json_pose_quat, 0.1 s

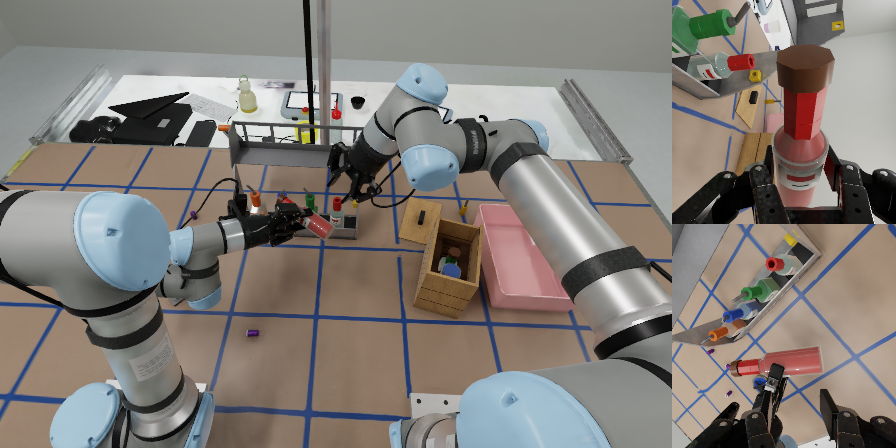R 448 -57 374, 11 42 -90, -66 -65 -39, 46. L 465 25 252, 52 -82 -25, 5 -26 96, 46. Camera -110 -63 949, 63 1 -78, 4 -100 1
{"right": {"position": [0.448, -0.057, 0.374], "rotation": [0.223, -0.908, 0.354, 0.027], "gripper": 0.046}, "left": {"position": [0.465, 0.025, 0.252], "rotation": [0.580, 0.768, 0.184, 0.197], "gripper": 0.046}}

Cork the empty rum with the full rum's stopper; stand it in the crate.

{"right": {"position": [0.452, -0.041, 0.357], "rotation": [0.177, -0.916, 0.358, 0.022]}, "left": {"position": [0.464, 0.025, 0.236], "rotation": [0.524, 0.805, 0.085, 0.264], "gripper": 0.006}}
